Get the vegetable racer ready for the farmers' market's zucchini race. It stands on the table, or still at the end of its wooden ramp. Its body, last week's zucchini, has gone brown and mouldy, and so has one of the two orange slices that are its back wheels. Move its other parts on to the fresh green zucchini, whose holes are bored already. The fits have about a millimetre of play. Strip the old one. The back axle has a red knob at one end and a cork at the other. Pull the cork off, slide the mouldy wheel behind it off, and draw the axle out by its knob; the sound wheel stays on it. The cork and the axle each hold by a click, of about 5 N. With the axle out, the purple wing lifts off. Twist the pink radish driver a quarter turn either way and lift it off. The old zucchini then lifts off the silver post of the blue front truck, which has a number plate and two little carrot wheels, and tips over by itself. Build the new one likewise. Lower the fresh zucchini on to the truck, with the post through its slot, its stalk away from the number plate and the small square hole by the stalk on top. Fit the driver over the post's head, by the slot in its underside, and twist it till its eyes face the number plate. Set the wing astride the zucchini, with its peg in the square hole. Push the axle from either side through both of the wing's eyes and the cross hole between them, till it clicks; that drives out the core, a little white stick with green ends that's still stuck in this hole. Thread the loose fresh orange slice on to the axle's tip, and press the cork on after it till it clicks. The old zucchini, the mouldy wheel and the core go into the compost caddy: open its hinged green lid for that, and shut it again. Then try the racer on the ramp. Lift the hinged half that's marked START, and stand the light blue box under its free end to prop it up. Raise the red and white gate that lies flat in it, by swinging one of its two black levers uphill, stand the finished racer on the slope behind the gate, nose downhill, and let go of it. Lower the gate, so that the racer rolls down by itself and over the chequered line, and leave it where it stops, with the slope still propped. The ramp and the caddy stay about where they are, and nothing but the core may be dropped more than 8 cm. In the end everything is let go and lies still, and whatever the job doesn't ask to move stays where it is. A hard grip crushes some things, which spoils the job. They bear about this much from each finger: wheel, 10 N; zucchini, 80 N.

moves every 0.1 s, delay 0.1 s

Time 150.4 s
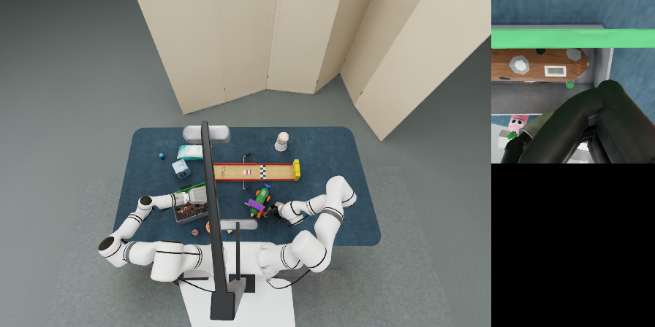C565 R519805318409542498534576556022e584701313 L441788327508597478594500534025e377714263

L514506441515501506530
L512524442523500509528
L512530451526499508538
L510529464528499508529
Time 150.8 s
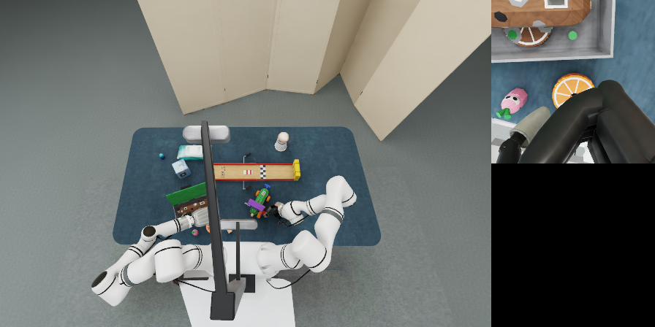C565 R519805318409542498534576556022e584701313 L447791306497600507596501530058e384715235

L507525477525499507519
L507519485520499505509
L504514495516499503505
L502512499511499502500
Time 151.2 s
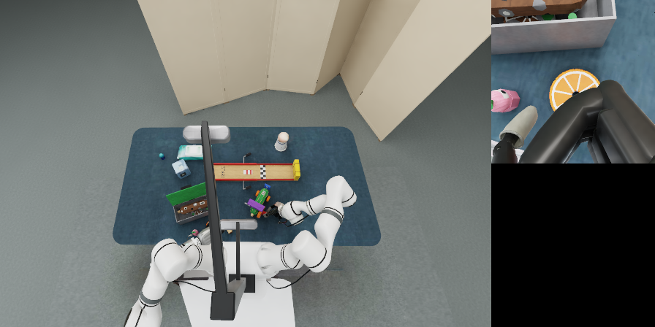C565 R519805318409542498534576556022e584701313 L449801298486589543596502528081e409723213

L500506502505499500500
L501501500
hold
hold
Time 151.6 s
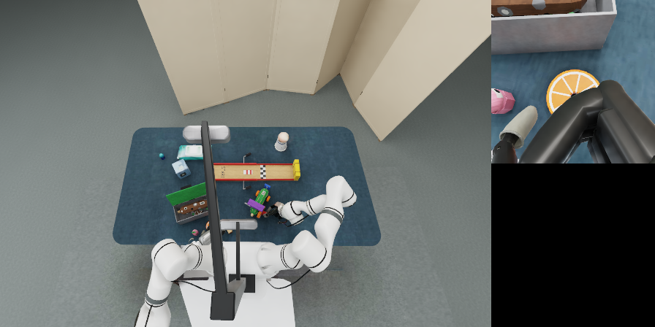C565 R519805318409542498534576556022e584701313 L449804298485586549596501529081e414727212

hold
L499506504
L498514508
L497517511
L498516511
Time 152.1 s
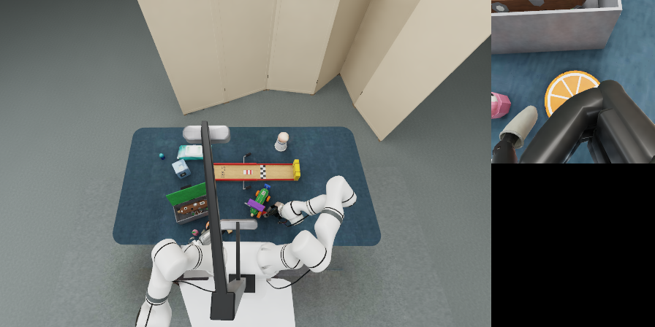C565 R519805318409542498534576556022e584701313 L449807300485586549596501529081e414729214

L498512509
L499509507
L500505504500500500484
L500501502500500500484e494499502
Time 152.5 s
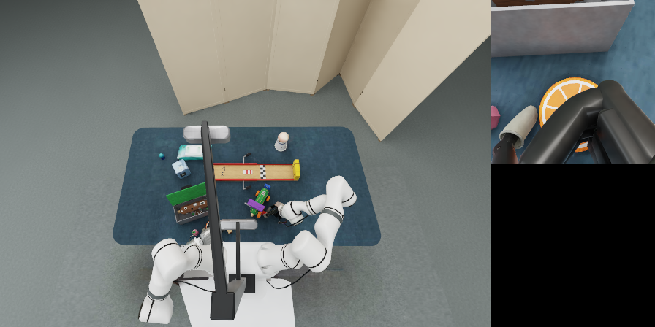C565 R519805318409542498534576556022e584701313 L448812303485586549596500529080e413733218

L500500500500500500494e494498501
hold
hold
hold
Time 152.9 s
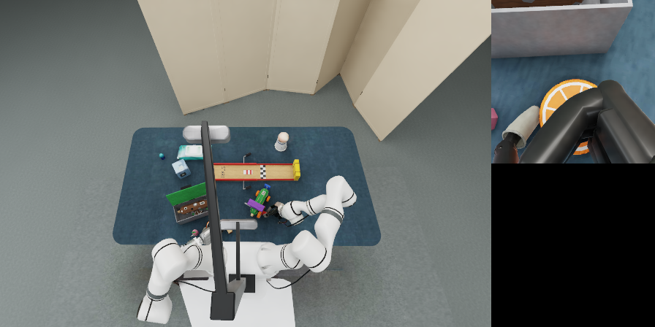C565 R519805318409542498534576556022e584701313 L448812303485586549596500529072e412733219

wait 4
L500485500
L500470500
L502470500490495490500
L504478500478491480500
L506477505476490477500
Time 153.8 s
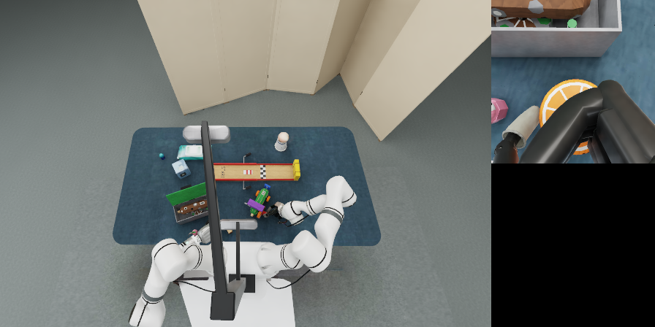C565 R519805318409542498534576556022e584701313 L449803303493593537594493535072e407727217

L508476507476490477500
L510476511475490477500
L512476514475490476500
L515476519476490476500
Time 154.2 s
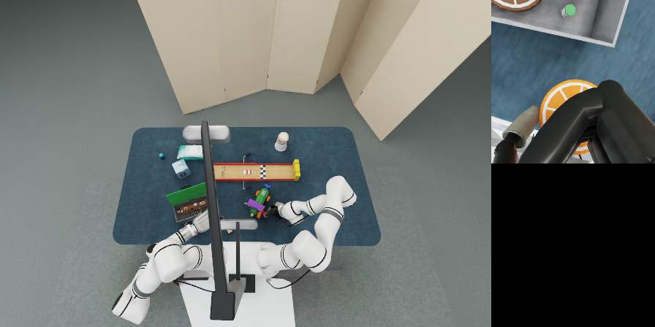C565 R519805318409542498534576556022e584701313 L453793306525597500581479555072e394723225

L518477522476490476500
L525480530475490477500
L530484537475490477500
L537499544480491480500
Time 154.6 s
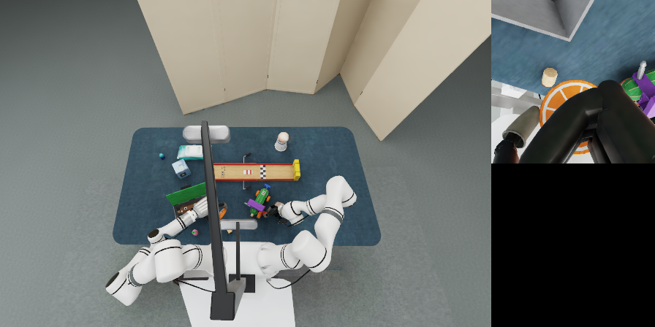C565 R519805318409542498534576556022e584701313 L462784316560576473562478576072e387725240

L543512547483493483500
L542524537489496489500
L537532528494498494500
L529534518497499496500
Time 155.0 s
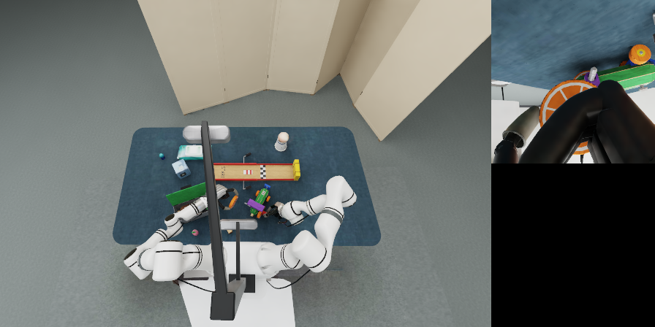C565 R519805318409542498534576556022e584701313 L477792333576555466550484585072e392737259

L523531513
L519520505
L518510499
L511503498
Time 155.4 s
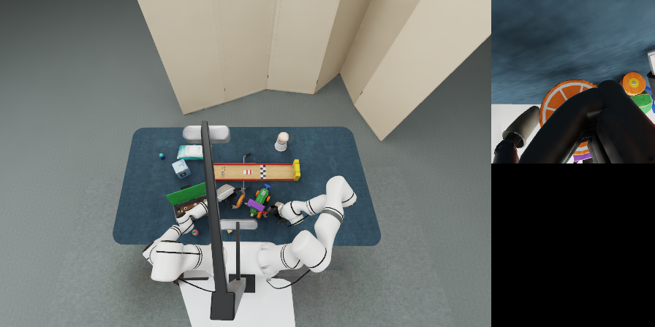C565 R519805318409542498534576556022e584701313 L485803337577553465549485586072e403745265

L504501500
hold
hold
hold
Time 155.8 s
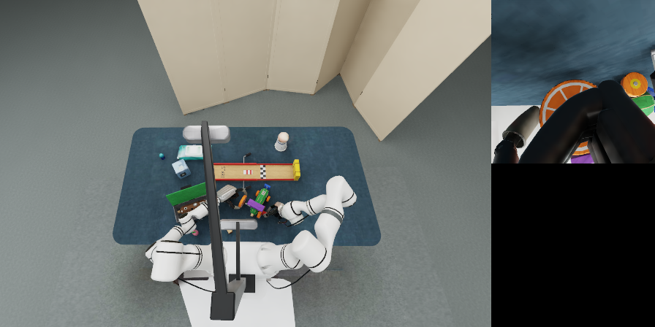C565 R519805318409542498534576556022e584701313 L487804337577553465549485586072e405746265

L500502499500500497500
L498505498499499495500
L503502496499499496500
L511498495
L513499493
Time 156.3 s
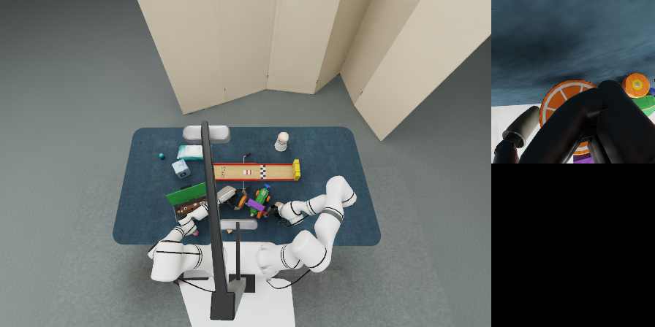C565 R519805318409542498534576556022e584701313 L487805336580549465548483586072e407747265

L513499493
L512500493e500500498
L512500493e499500499
L511499493
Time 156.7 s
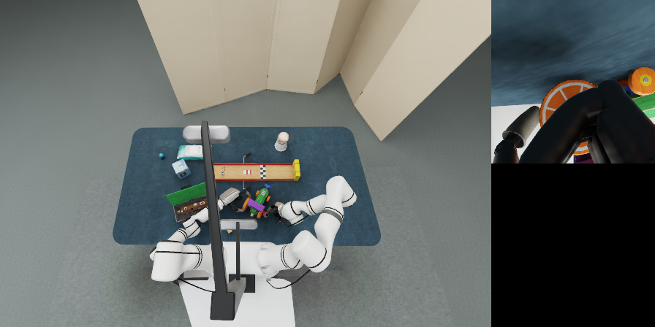C565 R519805318409542498534576556022e584701313 L492805333580549465548482586072e409748263

L511499494
L507499496
L503499498
hold
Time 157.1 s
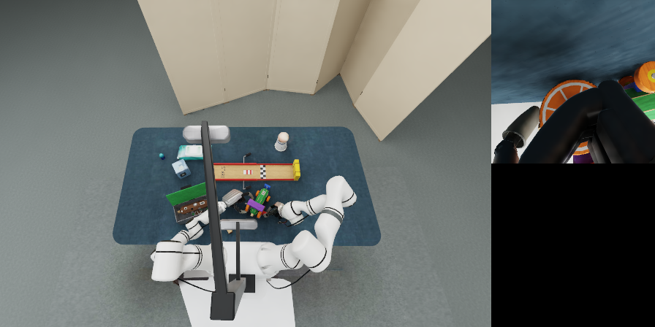C565 R519805318409542498534576556022e584701313 L496805331580549465548483586072e410749262

hold
hold
L500499500500500500520
L500500500500500500520
L500500500500500500509
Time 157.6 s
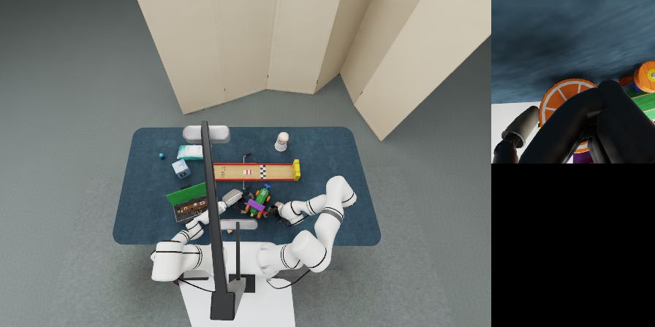C565 R519805318409542498534576556022e584701313 L496805331580549465548483586078e410749262

hold
hold
hold
L487493505
L475485511
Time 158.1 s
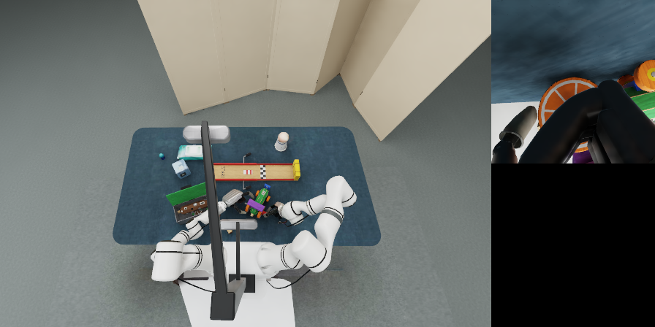C565 R519805318409542498534576556022e584701313 L495804331580548465548483586081e408747263

L467483509505508510500
L467484502510517518500
L467487487513523524480
L466491475513525527480
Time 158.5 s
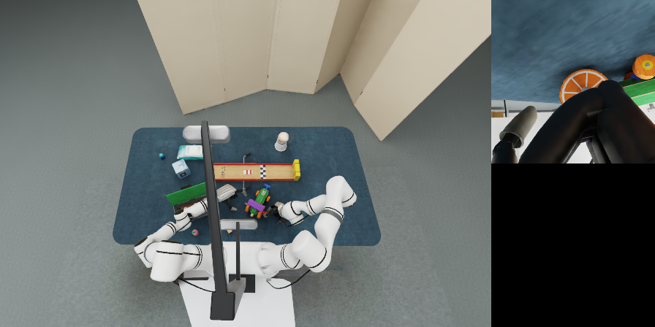C565 R519805318409542498534576556022e584701313 L483798332565564459563485576080e394737269

L467497461511521523473
L469503452509517519483
L478511452505510512492
L485516460503505507500
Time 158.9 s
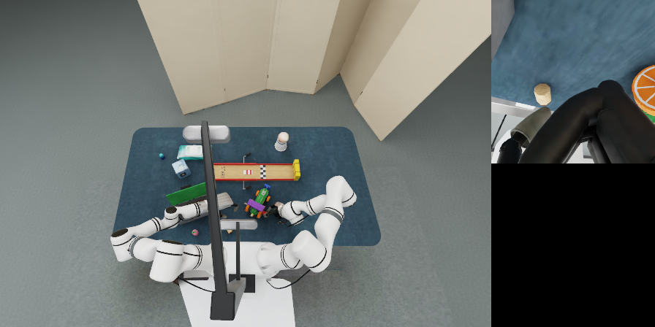C565 R519805318409542498534576556022e584701313 L471797316530585456585497553047e381720273

L492519470501502503500
L498518478
L501510490
L501502497
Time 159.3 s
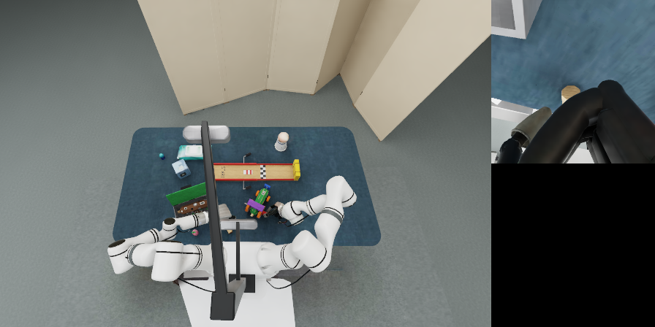C565 R519805318409542498534576556022e584701313 L468803304525587457586500550046e380722264

hold
hold
L502507497
L504514494
L505517491
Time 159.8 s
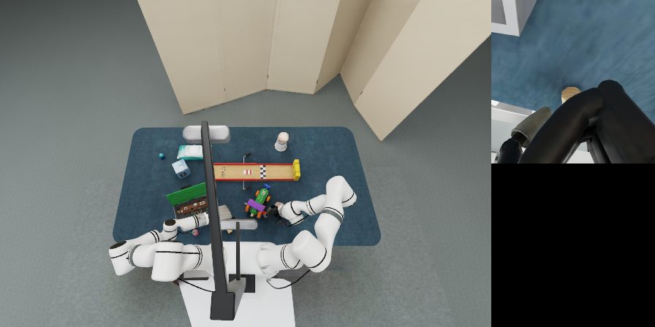C565 R519805318409542498534576556022e584701313 L469806303525587457586500550046e381723263

L506517490
L505514492
L504511494
L502505497500500500465
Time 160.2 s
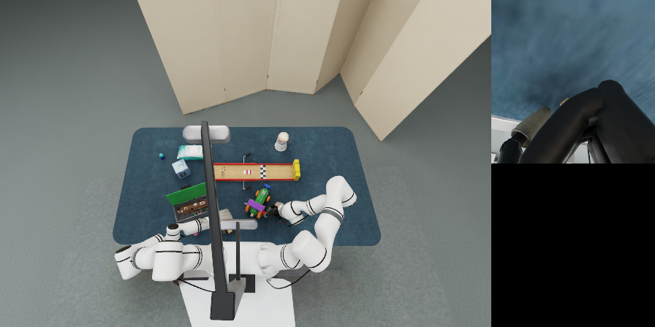C565 R519805318409542498534576556022e584701313 L470812300525587457586500550046e384728260

L501502498500500500465
L500500499500500500491
L501500500500500500491
L500500500500500500491
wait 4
L500486500
L500472500
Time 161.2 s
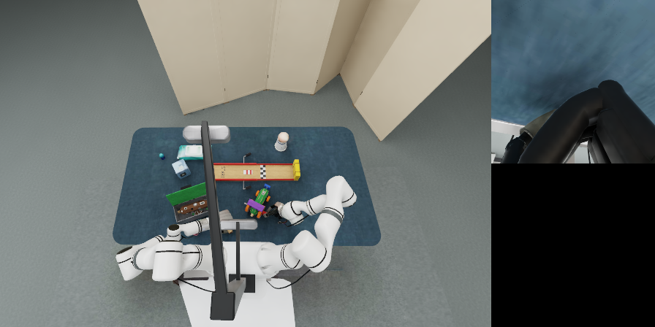C565 R519805318409542498534576556022e584701313 L471812299525587457586500551021e384728260

L502470522496492504490
L504475543492484508490
L506489558491481511490
L506503561490480511490
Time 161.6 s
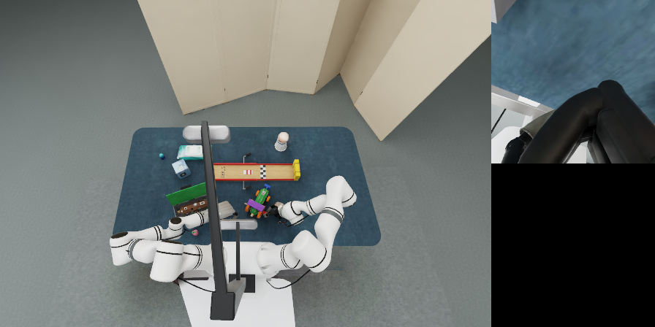C565 R519805318409542498534576556022e584701313 L473801311528584453577510563021e382719275

L509509557492482510490
L514511550492484509490e543485565
L521509537492486507490e546487555
L522507529495489507490
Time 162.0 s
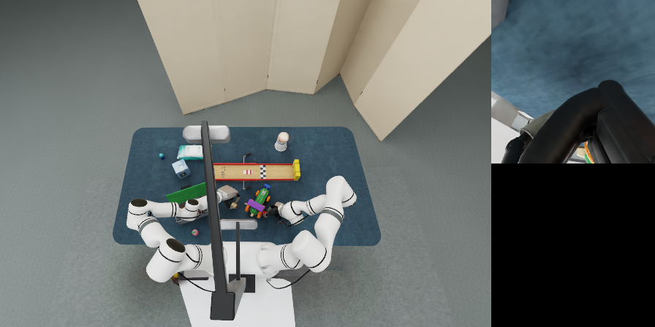C565 R519805318409542498534576556022e584701313 L478804333530581450555528578021e394713303

L523505511496493504490
L521502501498497502490
L512500498
L503499501
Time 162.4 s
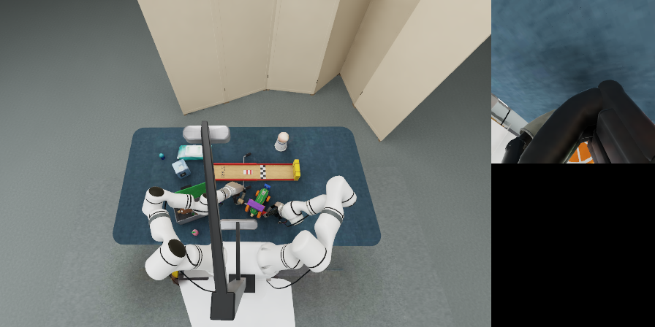C565 R519805318409542498534576556022e584701313 L486806337530580448547535581021e406712313

L499500502
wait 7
L498500500501500499490
L497501499502500499490
L503501495
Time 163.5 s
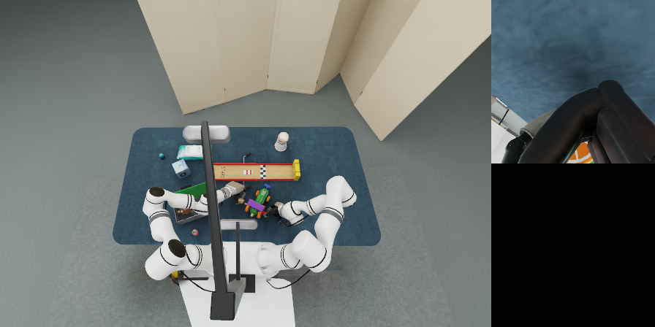C565 R519805318409542498534576556022e584701313 L485806338530581449547534582021e407713313

L510500492
L514499491
L514499492
L513499492
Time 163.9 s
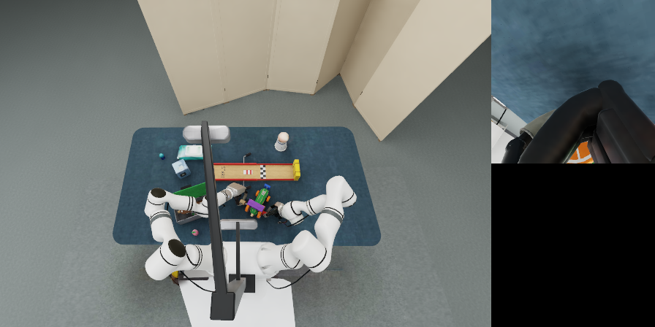C565 R519805318409542498534576556022e584701313 L488806335531581450546533582021e408715312

L513499492
L508499495
L507499495
L506498495
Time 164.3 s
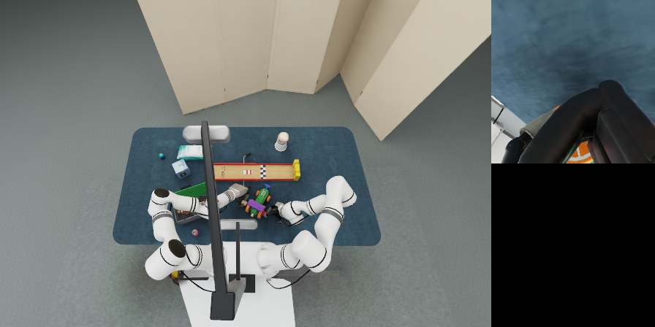C565 R520805318409542498534576556022e584701313 L490806335530582451546533583021e410716313

L506498495
L506498495
L506498495
L505499496
L505499496
L504499497
hold
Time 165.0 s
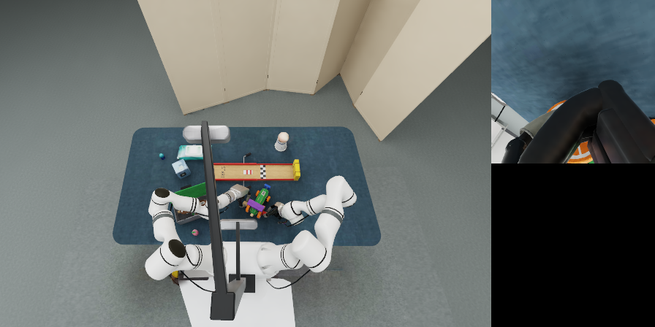C565 R519805318409542498534576556022e584701313 L492806333531581450547533582021e411717313

hold
hold
L499500500500500500525
L499500500500500500525
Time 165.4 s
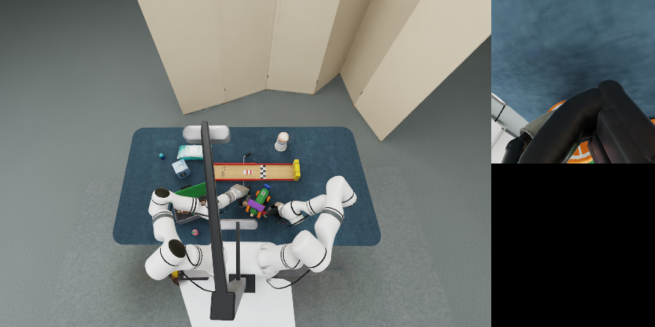C565 R519805318409542498534576556022e584701313 L492806333531581450547533582022e411717313

L499500500500500500514
L496502504501498501505
L496501503
L498501501
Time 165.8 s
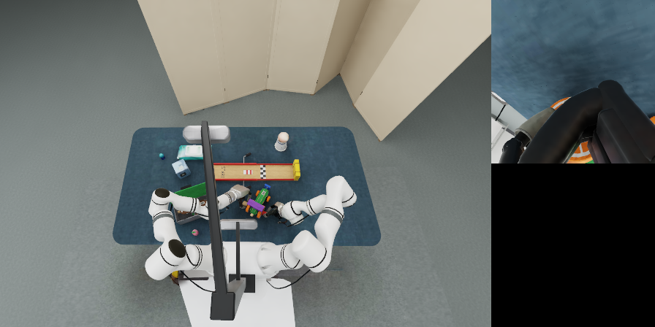C565 R519805318409542498534576556022e584701313 L493805333531581450547533582035e410717313

hold
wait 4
L495489507
L491477514
L477467509502503496500
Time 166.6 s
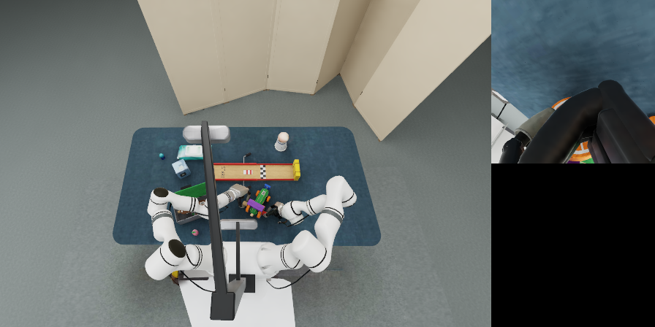C565 R519805318409542498534576556022e584701313 L491803335531581450547533582035e407715312

L466464496504506492500
R496500494500495500490 L453475481504504491500
R493501488500489500490 L448483471503503490500
R490501487500486501490 L447492463502500491505
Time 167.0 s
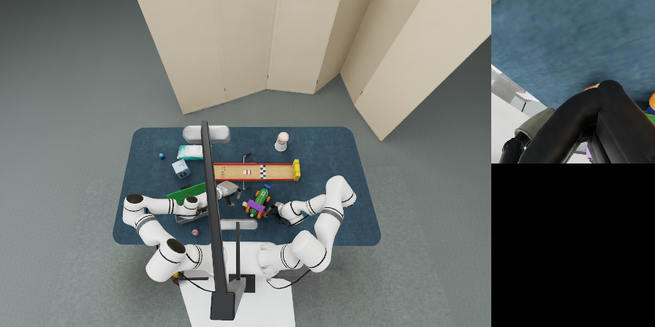C565 R519805317410543494532575558022e583701314 L477791331537579451555523580035e389706299

R488501488499486501490 L446497462502497493505
R489501491500487501490 L448501459501493494505
R489501493500487501490 L448504460502490496505
R489501495499487501490 L449507460503486499505
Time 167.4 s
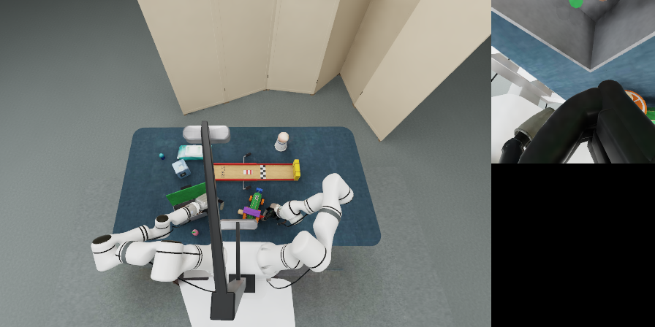C565 R515806313413542476520576563022e580699316 L455790315548576456552515584037e376706261

R488501498499487500490 L448510460504481500505
R489501501500487500490 L453510465506476503505
R490501503500487501490 L458510470507473505500
R491501503500489501490 L469508480507475505500
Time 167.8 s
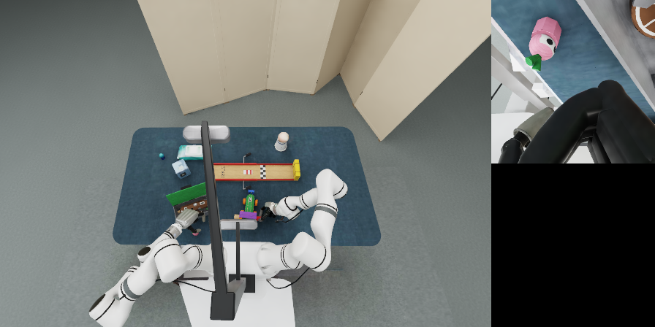C565 R511806313419542460507576565022e574696320 L435793301554581477527509596039e391708219

R492501504500491500490 L476507487507477506500e584513458
R496500503500495500490 L487506494505484505500e566514477
L491509496503489504500
L496505498502495502500
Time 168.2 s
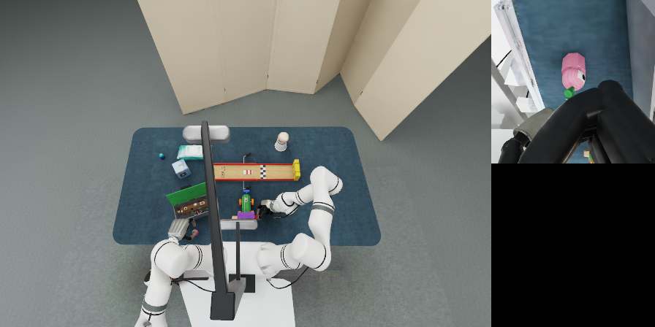C565 R509807314423542451500575566022e570694322 L426797296551586499499501600039e419712202

L499501499
hold
hold
hold
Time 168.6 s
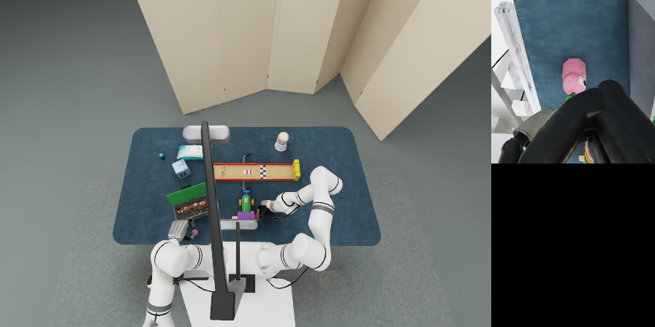C565 R509807314423542451500576566022e570694322 L426797295550587502496500600039e425714202

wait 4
L500511501
L500522502
L501527502
L502526502
